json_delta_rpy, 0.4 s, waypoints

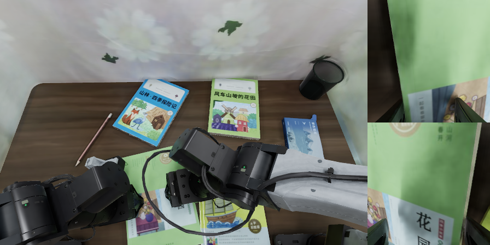R 134 -7 61, -1 44 -90, 20 -88 -43, 70. L 109 114 44, 15 -36 -92, 14 -92 38, 45. Camera 56 -3 565, 45 -2 -89, -2 -100 1

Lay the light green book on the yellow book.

{"right": {"position": {"x": -6.4, "y": -15.2, "z": 28.8}, "rotation": {"roll": 4.9, "pitch": -0.1, "yaw": 4.0}, "grip": 0.70}, "left": {"position": {"x": 9.0, "y": -61.0, "z": 28.3}, "rotation": {"roll": -5.6, "pitch": -1.3, "yaw": 0.6}}}
